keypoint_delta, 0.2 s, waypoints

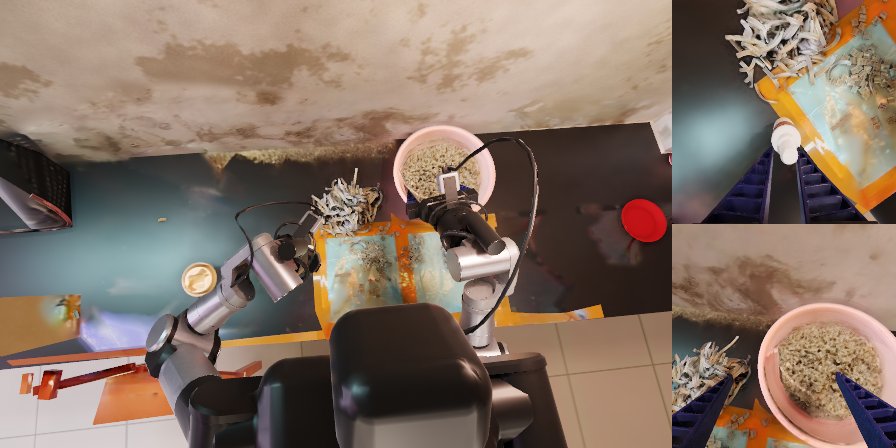R 234 906 322, -19 59 78, 97 -1 24, 103. L -77 986 175, 20 93 30, 85 0 -53, 24. Camera 1121, 0 97 24, 100 0 0

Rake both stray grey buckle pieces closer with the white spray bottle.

L510515501478503505520503480
